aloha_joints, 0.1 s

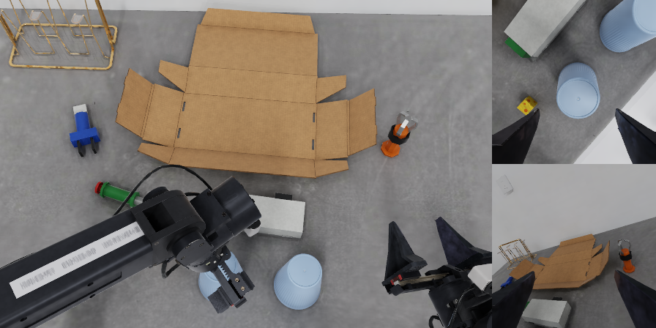R joints 5 5 17 -15 -10 22, 223 -252 227, 96 27 -9, 22 -89 -39, 88. L joints -55 92 79 -67 -2 0, 194 39 140, 10 -13 -99, -82 -58 -1, 82. Camera 1 -3 853, 45 -1 -89, 1 -100 1
[-0.956, 1.611, 1.387, -1.166, -0.034, 0.005, 0.94, 0.089, 0.082, 0.289, -0.261, -0.174, 0.386, 1.00]

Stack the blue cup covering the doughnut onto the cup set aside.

[-0.954, 1.622, 1.357, -1.124, -0.034, 0.006, 0.95, 0.089, 0.082, 0.289, -0.261, -0.174, 0.386, 1.00]
